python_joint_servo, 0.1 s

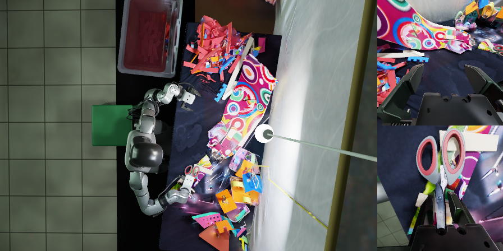R joints -35 -56 30 -15 -1 45 67, 244 -162 24, 8 33 -94, 97 -24 0, 23. L joints -4 48 55 -42 2 85 -83, 217 289 173, 76 -28 -59, -33 -94 3, 82. Camera 258 211 2006, -3 -2 -100, 99 16 -3
right.servo_j([-0.611, -0.970, 0.526, -0.266, -0.025, 0.788, 1.175])
right.gripper.move(0.023)
left.servo_j([-0.072, 0.838, 0.953, -0.740, 0.035, 1.475, -1.454])
left.gripper.move(0.082)

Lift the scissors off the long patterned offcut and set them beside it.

right.servo_j([-0.662, -1.043, 0.462, -0.394, 0.025, 0.903, 1.262])
right.gripper.move(0.000)
